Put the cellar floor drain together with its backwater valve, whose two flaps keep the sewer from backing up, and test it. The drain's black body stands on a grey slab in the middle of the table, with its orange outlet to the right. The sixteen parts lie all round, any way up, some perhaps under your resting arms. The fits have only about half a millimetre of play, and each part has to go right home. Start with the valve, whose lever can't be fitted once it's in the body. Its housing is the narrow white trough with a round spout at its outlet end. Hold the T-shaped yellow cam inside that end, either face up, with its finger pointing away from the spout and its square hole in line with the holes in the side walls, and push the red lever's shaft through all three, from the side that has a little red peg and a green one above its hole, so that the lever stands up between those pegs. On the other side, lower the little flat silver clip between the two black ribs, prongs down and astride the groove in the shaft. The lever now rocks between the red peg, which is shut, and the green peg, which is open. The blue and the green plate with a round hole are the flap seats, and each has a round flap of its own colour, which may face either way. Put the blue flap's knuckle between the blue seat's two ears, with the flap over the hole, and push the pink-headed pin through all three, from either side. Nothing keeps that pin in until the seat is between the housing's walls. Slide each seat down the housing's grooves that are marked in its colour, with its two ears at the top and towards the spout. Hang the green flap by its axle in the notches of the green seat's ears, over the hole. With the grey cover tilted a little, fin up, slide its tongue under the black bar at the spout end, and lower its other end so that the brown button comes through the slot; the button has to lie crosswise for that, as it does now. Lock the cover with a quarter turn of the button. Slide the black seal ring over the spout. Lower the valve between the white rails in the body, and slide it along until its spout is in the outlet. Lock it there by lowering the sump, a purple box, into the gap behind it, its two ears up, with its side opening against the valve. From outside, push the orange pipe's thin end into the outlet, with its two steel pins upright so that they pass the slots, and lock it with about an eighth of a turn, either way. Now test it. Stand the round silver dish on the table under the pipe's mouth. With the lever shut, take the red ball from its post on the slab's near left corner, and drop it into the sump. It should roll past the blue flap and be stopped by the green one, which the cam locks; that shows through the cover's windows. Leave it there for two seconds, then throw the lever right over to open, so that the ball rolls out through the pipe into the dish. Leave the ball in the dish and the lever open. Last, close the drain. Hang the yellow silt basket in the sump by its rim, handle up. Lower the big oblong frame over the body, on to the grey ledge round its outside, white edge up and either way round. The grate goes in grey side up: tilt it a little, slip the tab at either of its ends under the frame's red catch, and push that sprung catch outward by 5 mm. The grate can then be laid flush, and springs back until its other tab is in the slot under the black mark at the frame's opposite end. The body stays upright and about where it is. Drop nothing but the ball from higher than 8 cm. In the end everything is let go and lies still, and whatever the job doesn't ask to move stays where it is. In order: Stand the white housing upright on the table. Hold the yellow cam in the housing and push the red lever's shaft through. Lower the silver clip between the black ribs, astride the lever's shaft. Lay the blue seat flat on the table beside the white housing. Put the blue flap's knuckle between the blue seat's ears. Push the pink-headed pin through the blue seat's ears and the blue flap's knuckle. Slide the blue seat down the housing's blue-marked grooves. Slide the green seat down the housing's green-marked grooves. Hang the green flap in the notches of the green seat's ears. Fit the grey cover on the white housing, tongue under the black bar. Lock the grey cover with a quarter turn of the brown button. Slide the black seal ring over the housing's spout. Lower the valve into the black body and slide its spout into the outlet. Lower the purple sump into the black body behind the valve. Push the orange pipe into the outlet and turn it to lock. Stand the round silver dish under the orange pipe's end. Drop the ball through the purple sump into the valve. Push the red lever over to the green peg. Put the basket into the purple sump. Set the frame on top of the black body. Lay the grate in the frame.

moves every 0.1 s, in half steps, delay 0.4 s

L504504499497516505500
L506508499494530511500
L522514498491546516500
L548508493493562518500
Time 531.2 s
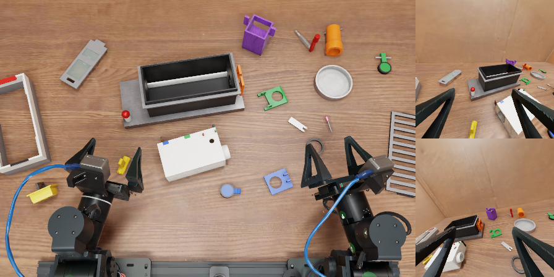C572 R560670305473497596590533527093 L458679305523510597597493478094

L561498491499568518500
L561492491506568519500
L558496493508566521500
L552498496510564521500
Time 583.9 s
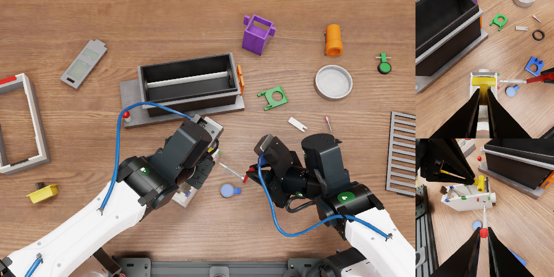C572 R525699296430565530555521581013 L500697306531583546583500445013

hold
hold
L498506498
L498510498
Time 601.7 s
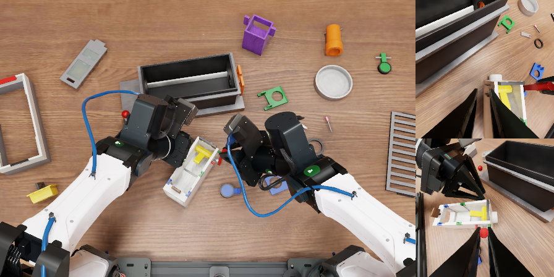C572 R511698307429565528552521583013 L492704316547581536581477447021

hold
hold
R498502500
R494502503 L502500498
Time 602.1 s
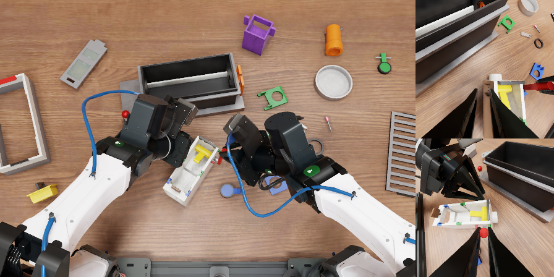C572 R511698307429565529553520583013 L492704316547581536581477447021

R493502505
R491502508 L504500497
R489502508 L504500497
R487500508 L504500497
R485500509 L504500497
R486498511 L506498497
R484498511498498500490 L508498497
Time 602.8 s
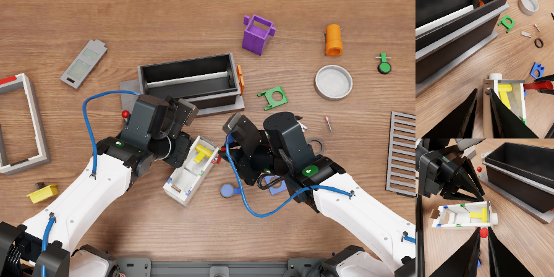C572 R510698307429564530553520583013 L492704316546581536581477447021

R484498511 L508498497
R482498511 L509496496
R500500500500500500490 L500500500500500500500
R500500500 L500500500
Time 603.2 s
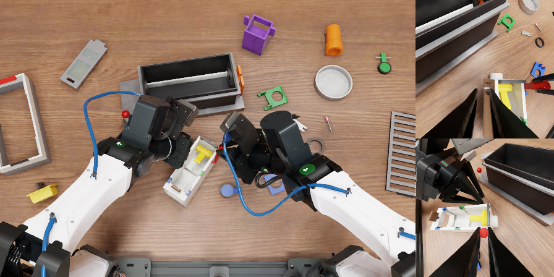C572 R509698308429564530553520582013 L492705315546581536582478447021

hold
hold
R497500496509500494490
R495500493518500489490
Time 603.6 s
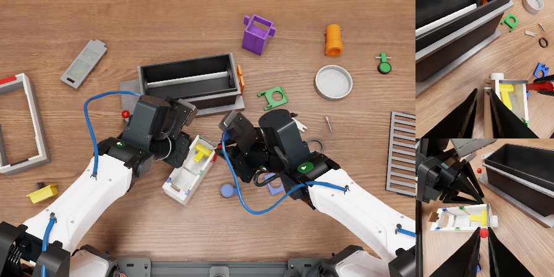C572 R508698309429564530553520583013 L491705316544582537583479448021

R494500489525500483490
R492500489527500481490
R492502489529500480490 L504500497
R494502489529498480490 L504500497
R494504489531498480490 L506500497
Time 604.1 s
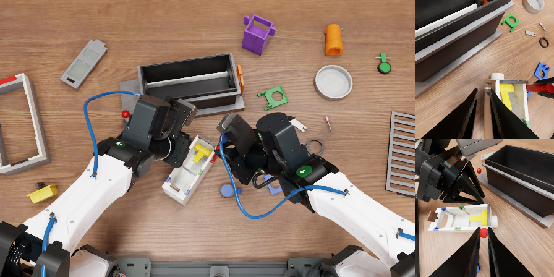C572 R508698308431565533554515583013 L491705316543582537583480448021

R494504489531498480490 L506500497
R494506487531498480490 L506500497
R494506489531498478490 L506500497
R496506489529498478490 L506500497
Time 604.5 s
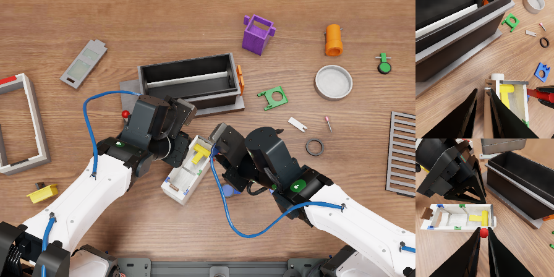C572 R506698306438565543555497584013 L491705316543582537583480448021

R496508489529498478490 L506500497
R499506492521498484490 L506500497
R499506496512498490490 L506500497
R500504498505498493490 L504500497
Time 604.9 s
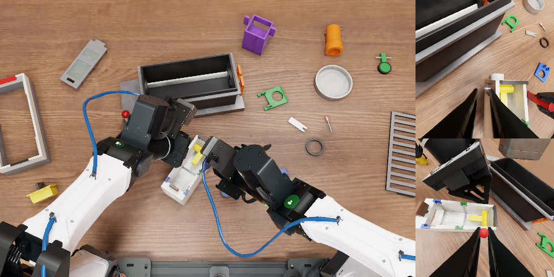C572 R505698305443564552553480582013 L491705316543582537583480448021

R500504498 L504500497
R500504498 L504500497
R500504498 L504500497
R500504498
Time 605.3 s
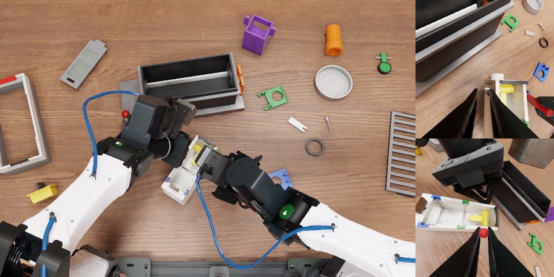C572 R504699304448561559551467579013 L491705316544582537583479448021

R500504498
hold
hold
hold
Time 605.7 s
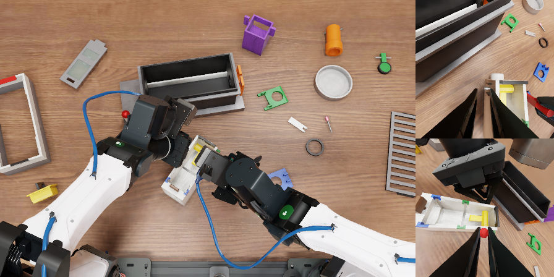C572 R504699303448561560551466579013 L491705316544582537583479448021

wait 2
R500502500500500500522
R500502500500500500522
R500502500500500500516
R502504502 L489500508503494506500
L486500511503492508500
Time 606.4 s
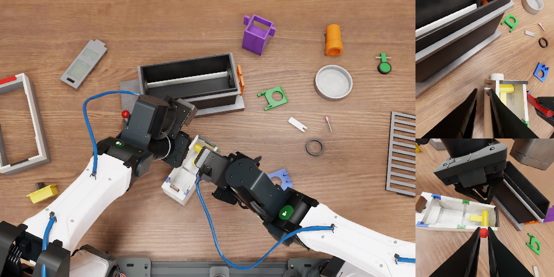C572 R504699303448561560550465579013 L491705316544582537583479448021

L484500511503492508500
L486500511503492508500
L488500510503494508500
L491498508503496506500
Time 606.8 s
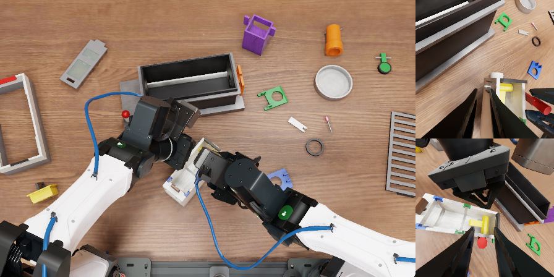C572 R504699303448561560550465579033 L494705314548581534580475445021

L495498505
L499496504
L500496502
L500496502
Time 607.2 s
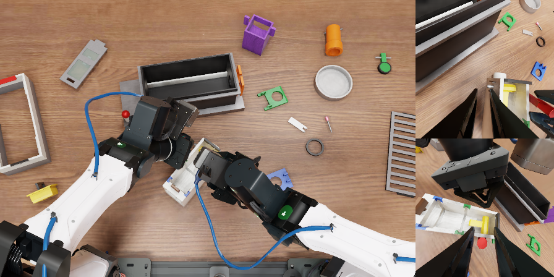C572 R504699303448561560550465579033 L492705315545582535582478447021

L502494502
L502496502
L503494504
L503494504
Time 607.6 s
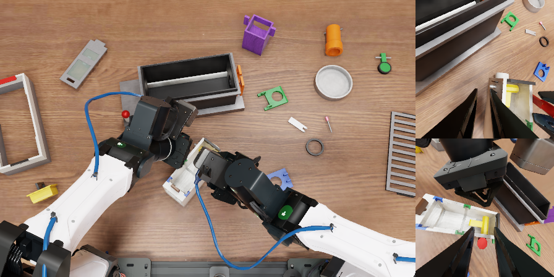C572 R504699303448561560550465579033 L492706316544582537583479448021

L503494504
L503494504
L503494504
L503494504
L503494504
L503494504
L502496502
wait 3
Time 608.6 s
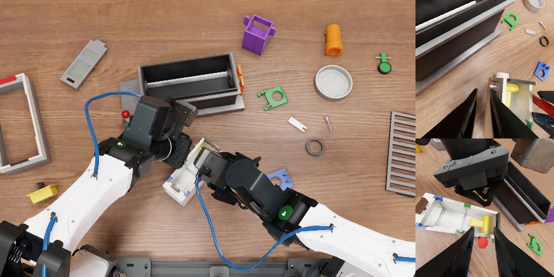C572 R504699303448561559549465579033 L492705316543582536583479448021

R501488496502500502500 L490494512502496498500
R503476493503500506500 L478488522502492498500
R508466490505500507500 L486470525506498497500
R512460486505500507500 L492456524509502496500
R517456481 L497454517508504497500
R518452478500502502500 L492454514504502497500
R534446498487506496500 L502464512490504492500
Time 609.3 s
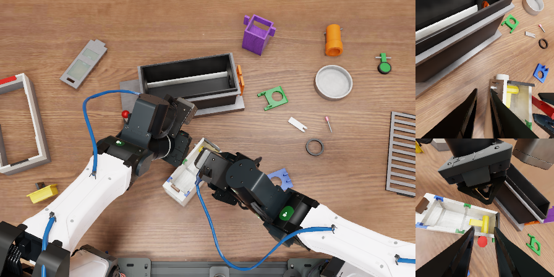C572 R504698303447560560550465579033 L491704317544582538583479449021

R547438522476510490500 L516472509477510484500
R527430534486510501500 L518486509479510484500
R524430540491506506500 L526494509478510482500
R543452537486502499500 L532490508476510482500
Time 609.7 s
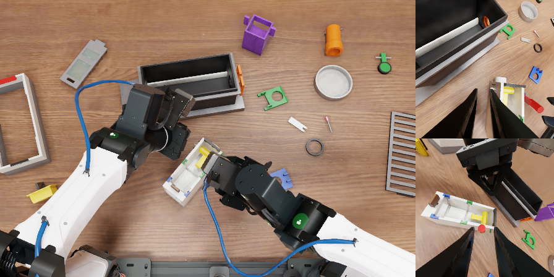C572 R509695299449563558548465580033 L491698319545581537582479447021

R559456546485504495500 L539482513474512480500
R529458535494498501500 L526488511481508483500
R529466533494496501500 L531484513481508483500
R543472535489496498500 L537482514476508482500
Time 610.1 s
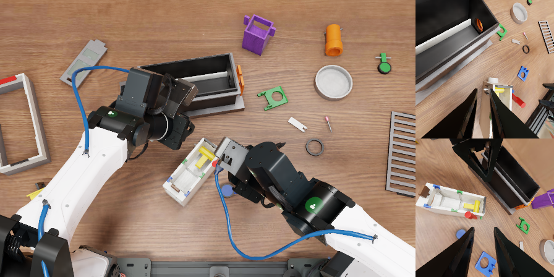C572 R518691303458575552552473581033 L494694320552582525578467447021

R559474546487500496500 L547476522474510478500
R558474550489498496500 L550478517471512477500
R558478550489496496500 L550478515471512477500
R558482550491496496500 L548478516471512477500
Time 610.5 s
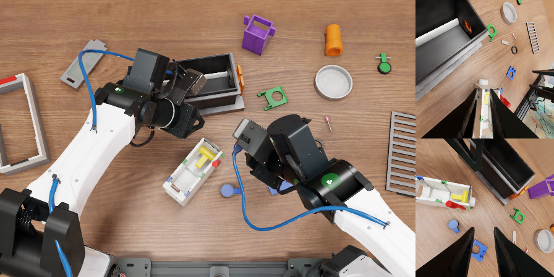C572 R528689308464581546554478581033 L499691322559580512572455448021

R560490548491496496500 L539482511471512477500
R562496548491496496500 L534488506471512475500
R562498548489498494500 L527492503473512474500
R558506548489498494500 L519496505482508481500
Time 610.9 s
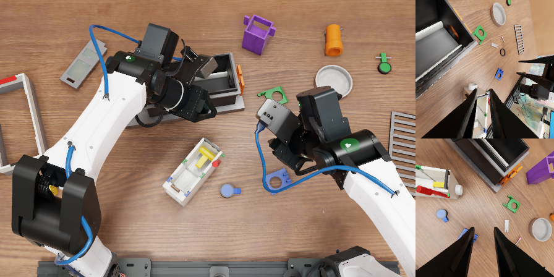C572 R540690315470588537557486581033 L506686325566575498565441453021

R556512549489498494500 L511500504491506485500
R553518545489500494500 L503502504496502491500
R537508534493500495500 L501506504497500494500
R525508526495500495500 L498510502
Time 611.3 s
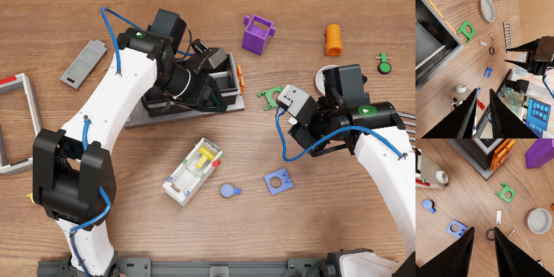C572 R552694321475593528559492581033 L511683326572567483557429459021

R518510523497500494500 L496510501495500497500
R520514523495502493500 L496510501
R520512521495504493500 L496510503
R520506523499504492500 L496506501
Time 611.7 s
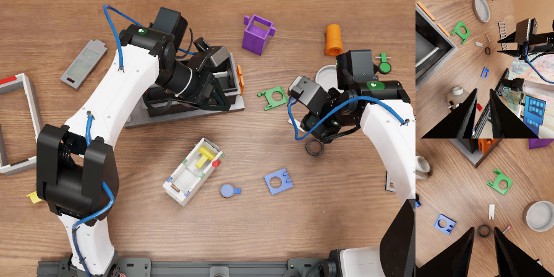C572 R559699326478596519559498581033 L513682326574564481553426459021

R518500521499504494500
R518500521499504494500
R516500521
R515500518499504496500
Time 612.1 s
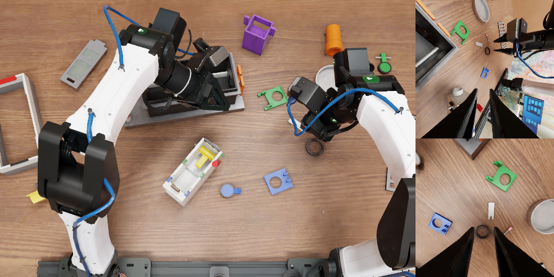C572 R560704326479597514559501581033 L513683327575563480552425459021

R515498518
R514494520
R512488520
R510486519506502497500
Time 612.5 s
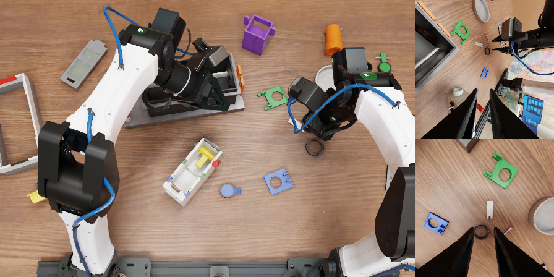C572 R562707327482598511560502580033 L512683327575563480552425459021

R510484521506502497500
R510486519506502497500
R508486519
R506488513
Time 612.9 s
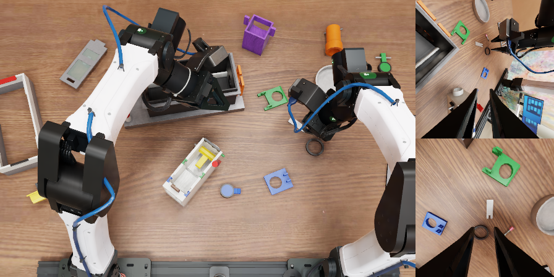C572 R563708327482598510560503580033 L512683327575563480552425459021

R505494507
R503498504
hold
hold
hold
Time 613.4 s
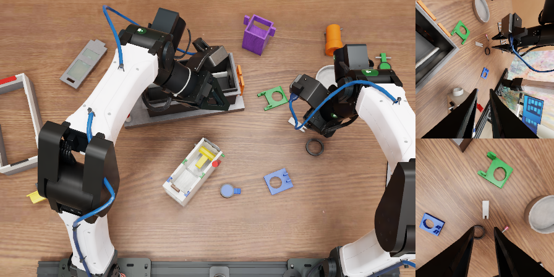C572 R563707329483598512561500579033 L512683327575563480552425459021

hold
R498518500498500500515
R494536503498498500515
R493550505500498500507
R491558498
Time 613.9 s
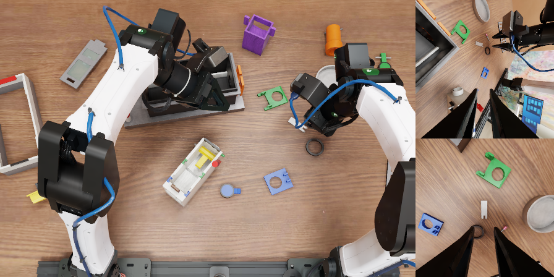C572 R564707330484598513561500579033 L512683327575563480552425460021

R491548483494498499500
R490546479492498499500
R491542485494498499500
R489540484494498499500
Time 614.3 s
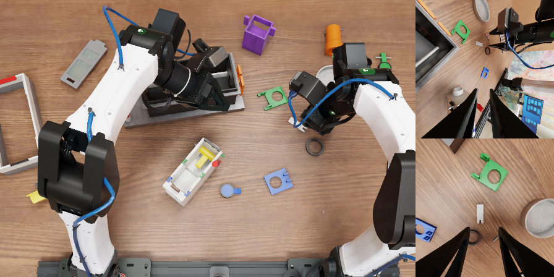C572 R564710333484597515561498579048 L512683327575563480552425460021

R488540480494498499500
R486536480
R486534480494498501500
R486534480494498501500
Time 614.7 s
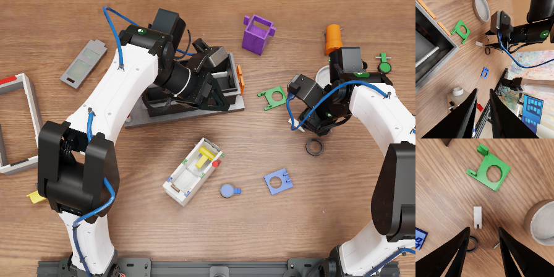C572 R564715334484598515561498579048 L512683327575563480552425460021

R486534480494498501500
R484534481494498501500
R486530478492498501500
R486524478492498501500
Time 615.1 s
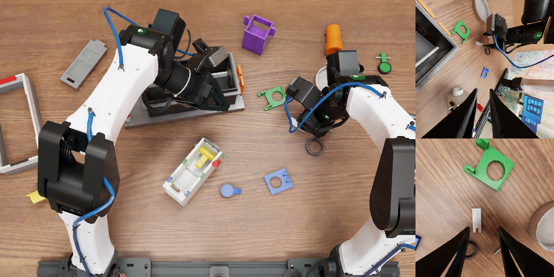C572 R564718334484598515561498579048 L512683327575563480552425460021

R486518480
R486516480
R486516480
R486516480
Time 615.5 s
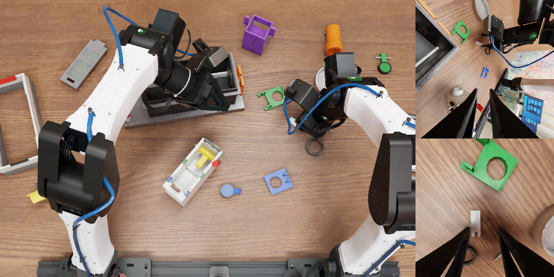C572 R563721334484598514561498580048 L512683327575563480552425460021

R489512484
R494508491
R497504494
R497504496500500500460
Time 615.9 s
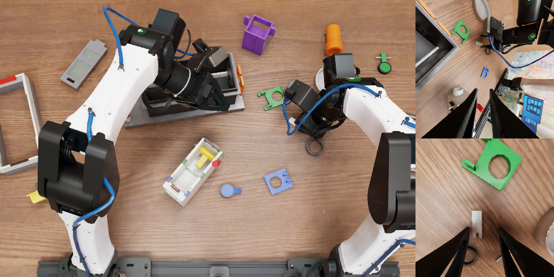C572 R563722333484598513560499580048 L512683327575563480552425460021

R497504496500500500460
R497504492498500500474
R499502494498500500485
R499502494498500500485
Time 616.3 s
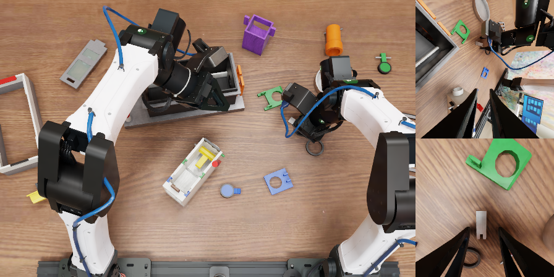C572 R562723332484598512560500580048 L512683327575563480552425460021

R499502494498500500485
R499502494
R499502494
R499502494
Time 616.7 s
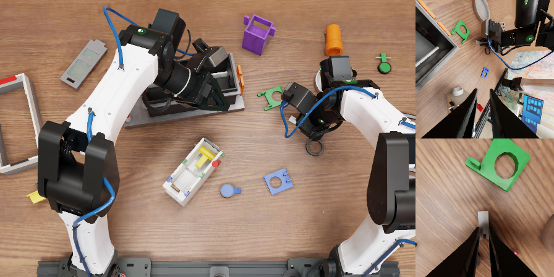C572 R562723332484598512560500580016 L512683327575563480552425460021

R499502494
R499502494
R499502494
R499502494
R499502494
R501476508506500501490 L514520497500500500515
R504450522513502502490 L527540493500500502515
R504448524514502501490 L525534493498500502507
R485442517523500514490 L519516490
R469440508529500527490 L515504495
R446438494530498533490 L512504498
R430436486527496536490 L512504498
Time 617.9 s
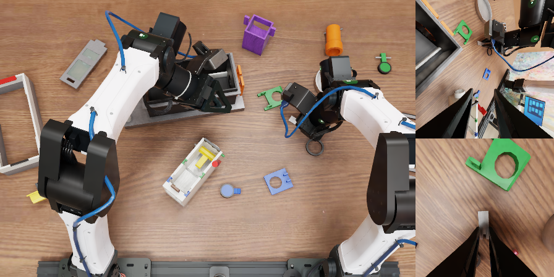C572 R562723332484598512560500580016 L513686327575563481552425460035

R422436486525496534490 L512504498
R416436485525496534490 L510504498
R416434485525498534490 L506504499
R417434483523500534490 L502504502
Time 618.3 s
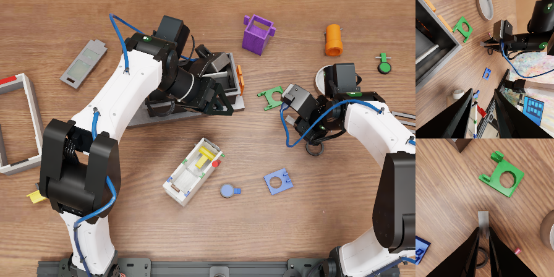C572 R557718330474594522560498580016 L514688326575563480553425461035

R441444490515502526490 L500504502
R448448491515502526490
R453450497517502523490
R452450495517500523490
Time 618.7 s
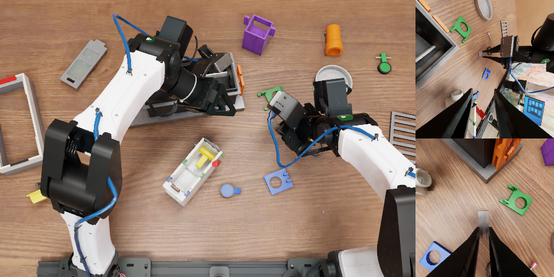C572 R544712326460586532558497581016 L515688326575563480553425460035

R459452497516500521490
R467456500513502518490
R476462502511502514490
R478462504513502516490
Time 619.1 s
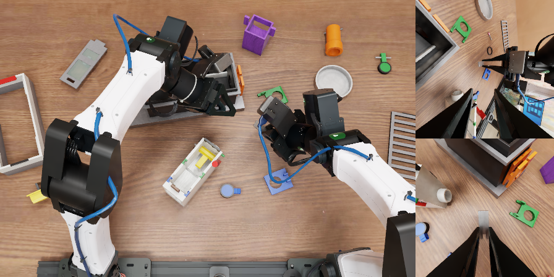C572 R536708323450578537558498581016 L515688326575563480553425461035

R481462506515500518490
R480462502516498519490
R480462502516498519490
R478464502516498519490
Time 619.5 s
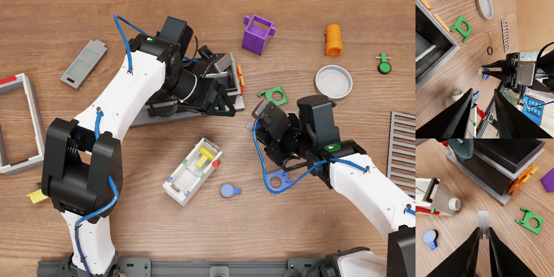C572 R531705321445573541558499581016 L515689326575563479553425461036

R480464502513498516490
R487468504510498510490
R491468508510500508490
R494468511509500506490
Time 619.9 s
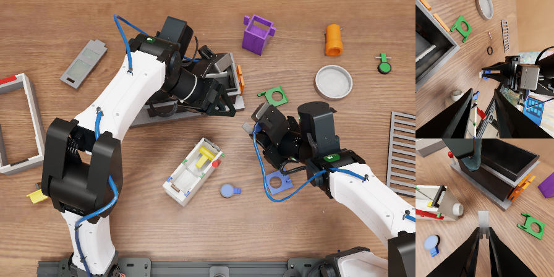C572 R528704320440566545559498581016 L515689326575563479553425461036

R496468511509500504490
R496468511509498504490
R496468511509498504490
R496472511509500504490
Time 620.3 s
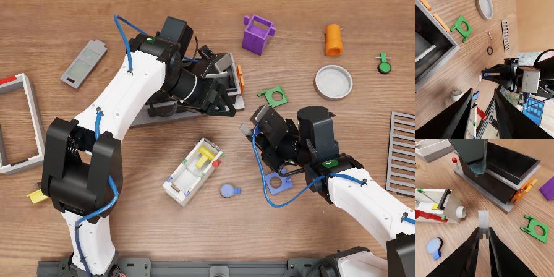C572 R527704319437563546559499581016 L515689326575563479553425461036

R498478511507500503490
R498484511
R498488511
R500488510
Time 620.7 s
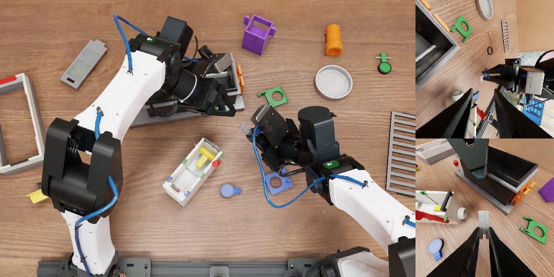C572 R527702319436562546558499581016 L515689326575563479553425461036

R500490510
R499492506
R501496504
hold
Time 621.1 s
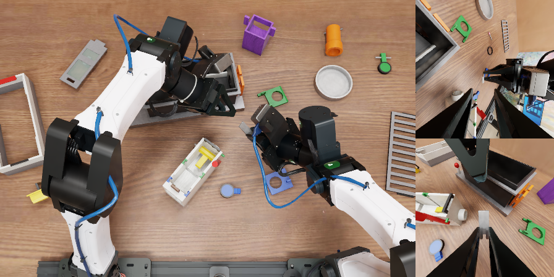C572 R526701320436561547558498581015 L515689326575563479553425461036

hold
hold
hold
L511510494500496498500
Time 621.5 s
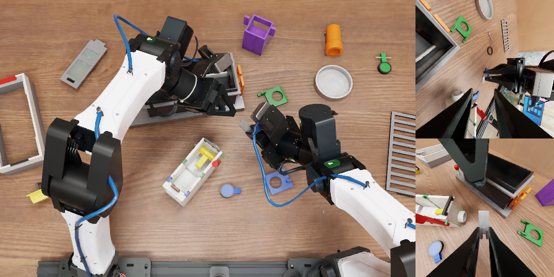C572 R526700320436560548558498581015 L515689326575563480553425461036

L520520488497496496500
L516522477492496499500
L514522467486496501500
L513518473490494500500
L509514474490496500500
L509508474490496502500
L508506478492498501500
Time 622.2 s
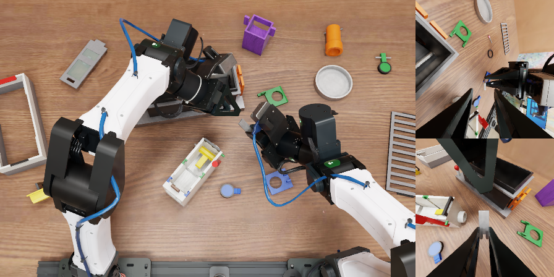C572 R526700321436560548558498581015 L518691327576563482552425458036

L508508478492498501500
L508510478492498501500
L508514478492498501500
L506516477492498501500
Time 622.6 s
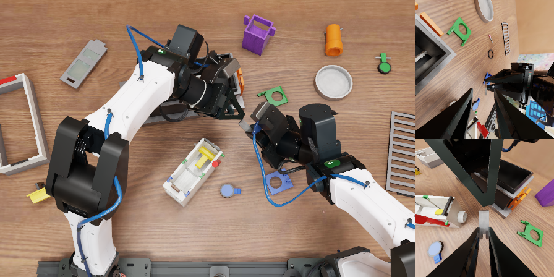C572 R526700321436560548558498581015 L520693326576562482552425460036

L502514477492498501500
L498512480492498503500
L497508482492498503500
L497508482492498503500
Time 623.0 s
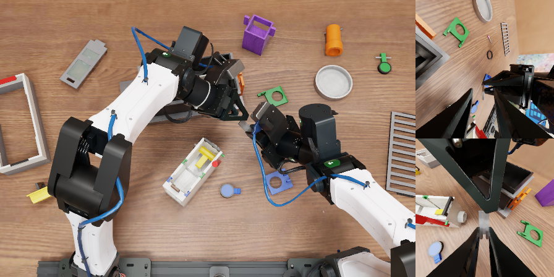C572 R526700321436560548558498581015 L522694326577562482552425460036

L497508482492498503500
L495508483492498501500
L496504487
L497498492
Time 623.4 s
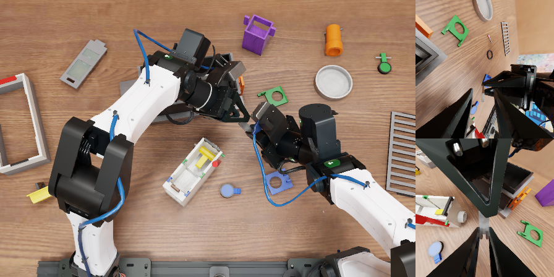C572 R526700321436560548558498581015 L523695325577562482552424460036

L500492498
L500492498
L500492498
L500492498
